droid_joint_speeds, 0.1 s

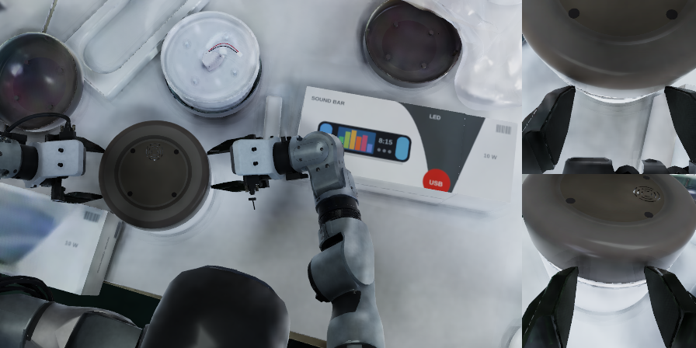R joints -78 0 37 78 15 -31 79, 270 113 119, -33 86 -40, 91 40 10, 46. L joints 1 89 -7 23 -45 -21 -75, 207 288 121, 22 -64 -74, -96 -29 -3, 67. Camera 105 -11 978, 20 6 -98, 30 -96 0

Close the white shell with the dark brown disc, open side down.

[-0.04, 0.04, -0.02, 0.13, 0.00, -0.06, 0.05, 0.44, 0.09, 0.05, 0.02, -0.04, -0.04, -0.01, 0.03, 0.20]
